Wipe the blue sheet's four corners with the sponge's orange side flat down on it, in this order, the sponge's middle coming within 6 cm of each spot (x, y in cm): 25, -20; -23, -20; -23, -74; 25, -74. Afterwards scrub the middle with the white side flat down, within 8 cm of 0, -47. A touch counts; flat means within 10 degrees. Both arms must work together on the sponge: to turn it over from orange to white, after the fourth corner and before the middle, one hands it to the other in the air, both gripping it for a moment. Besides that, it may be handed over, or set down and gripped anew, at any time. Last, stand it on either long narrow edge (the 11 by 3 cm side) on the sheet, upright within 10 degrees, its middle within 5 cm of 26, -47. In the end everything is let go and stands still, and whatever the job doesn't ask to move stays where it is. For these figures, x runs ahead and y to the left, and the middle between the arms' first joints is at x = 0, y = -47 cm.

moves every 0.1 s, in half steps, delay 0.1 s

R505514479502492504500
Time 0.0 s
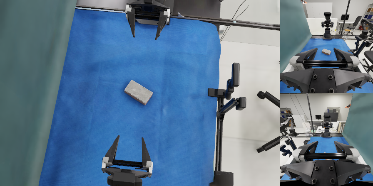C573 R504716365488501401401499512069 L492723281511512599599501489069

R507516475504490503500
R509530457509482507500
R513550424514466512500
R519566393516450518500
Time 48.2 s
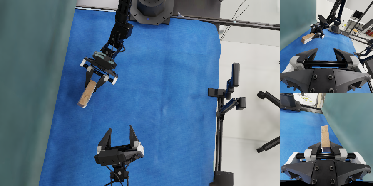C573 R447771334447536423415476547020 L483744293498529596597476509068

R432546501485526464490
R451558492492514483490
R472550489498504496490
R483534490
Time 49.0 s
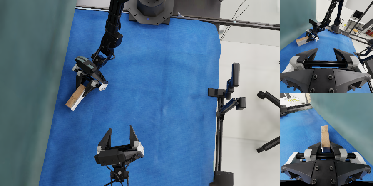C573 R437783334445542428420500560020 L483745293498529596597476509068

R490498499
R490498499
R490500499
R492500499
R492498501
R492500503
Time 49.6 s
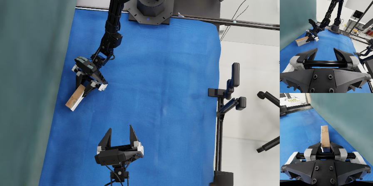C573 R437783333445542428420500560020 L483745293498529596597477509068

R492500503
R492500503
R494500501
R494500501
R494498501
R494500503
R492500503
R494500503500502502540
R494500503500502502540
R494498501500500502540
R496494500498500502521
R494494501498500502507
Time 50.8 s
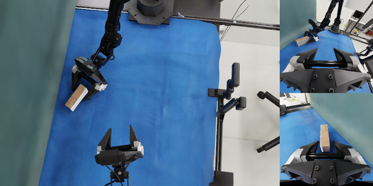C573 R436784334445542428420499560064 L483745293498529596597477509068

R496494500
R496496499
R496496499
R496494499
R510482517
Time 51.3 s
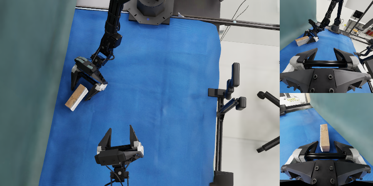C573 R436784334445542428420499560068 L483745293498529596597477509068

R523472535
R539452556
R547438567
R551416568
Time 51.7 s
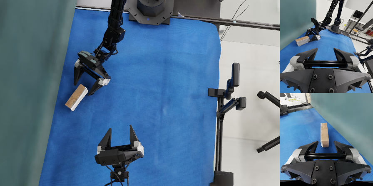C573 R442779342445542428420499560068 L483745293498529596597477509068

R551402568
R543414557
R536434544
R522468528
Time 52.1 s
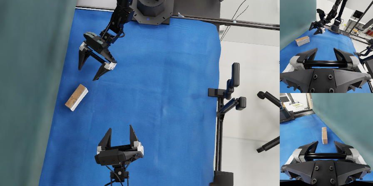C573 R447765350444541428421500561068 L483745293498529596597477509068

R514488514
R509502507
R509504505
R506502503
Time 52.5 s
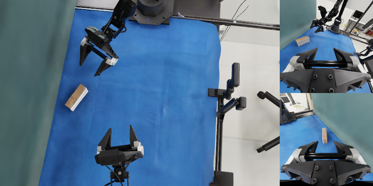C573 R449762353444541428421500561068 L483745293498529596597477509068

R506502503
R506502503
R506502503
R506502503
R506502503
R504500501
R504500501
R504502501
R504502501
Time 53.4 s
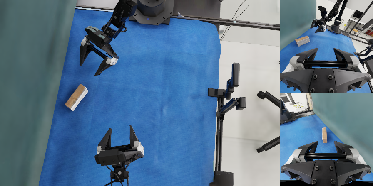C573 R449762353444541428421500561068 L483745293498529596597477509068

R506502501
R504502501
R506502501
R506502501
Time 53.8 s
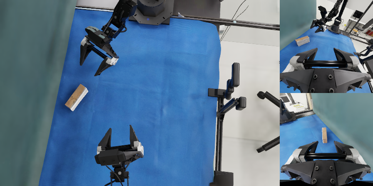C573 R449762353444541428421500561068 L483745293498529596597477509068

R506502501
R506502499
R506502499
R506502499
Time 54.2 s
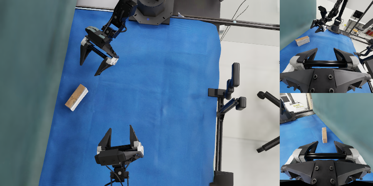C573 R449762353444541428421499561068 L483745293498529596597477509068

R506502499
done
